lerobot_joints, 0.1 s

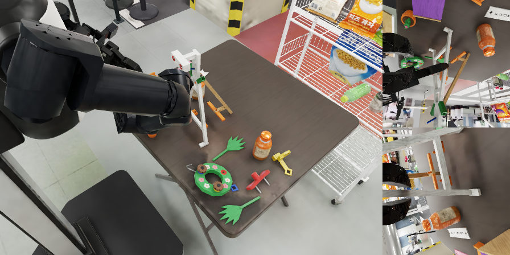R joints -58 -10 134 -83 89 62 75, 463 -8 -1, 88 -1 -48, 14 96 23, 22. L joints -12 77 -58 -119 132 10 -4, 337 122 80, 42 -76 -49, 19 -45 87, 26. Camera -38 -644 820, 39 49 -78, 78 -63 0
{"right_j1.pos": -58.2, "right_j2.pos": -9.6, "right_j3.pos": 134.3, "right_j4.pos": -83.4, "right_j5.pos": 88.6, "right_j6.pos": 62.1, "right_j7.pos": 75.3, "right_grip.pos": 24, "left_j1.pos": -12.3, "left_j2.pos": 77.3, "left_j3.pos": -58.4, "left_j4.pos": -119.3, "left_j5.pos": 131.7, "left_j6.pos": 10.0, "left_j7.pos": -3.8, "left_grip.pos": 28}

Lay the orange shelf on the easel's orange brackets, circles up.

{"right_j1.pos": -57.3, "right_j2.pos": -10.5, "right_j3.pos": 132.6, "right_j4.pos": -83.7, "right_j5.pos": 90.7, "right_j6.pos": 60.7, "right_j7.pos": 75.8, "right_grip.pos": 30, "left_j1.pos": -12.3, "left_j2.pos": 77.3, "left_j3.pos": -58.4, "left_j4.pos": -119.3, "left_j5.pos": 131.7, "left_j6.pos": 10.0, "left_j7.pos": -3.8, "left_grip.pos": 29}
